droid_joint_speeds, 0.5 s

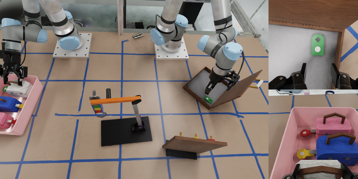R joints 19 -87 156 -189 -44 -53, 419 -586 127, 77 -8 -63, -9 -100 2, 71. L joints -55 -94 -132 -34 91 -11, 436 526 84, 12 12 -98, 71 -70 0, 46. Camera 866 12 838, -50 7 -86, 3 100 6

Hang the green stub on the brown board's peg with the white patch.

[0.00, 0.02, 0.00, -0.02, 0.00, 0.01, 0.00, 0.00, 0.00, 0.00, 0.00, 0.00, 0.00, 0.49]
